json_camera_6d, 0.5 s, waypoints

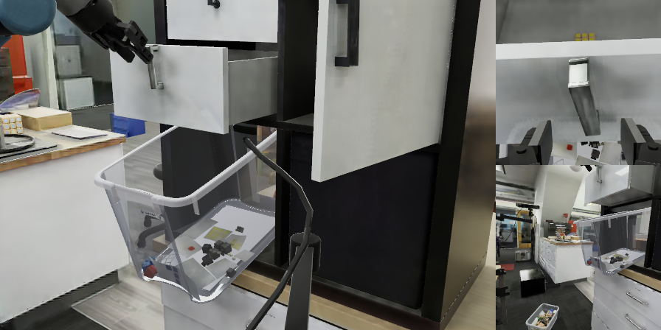R -219 -216 976, 46 45 76, 80 17 -58, 46. Camera 570, 0 -96 -28
{"arm": {"position": [-0.219, -0.216, 0.976], "rotation": [0.390, -0.877, 0.282, 0.796, 0.167, -0.582], "gripper": 0.046}}

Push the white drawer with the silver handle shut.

{"arm": {"position": [-0.205, -0.198, 1.002], "rotation": [0.399, -0.869, 0.294, 0.796, 0.169, -0.582], "gripper": 0.046}}
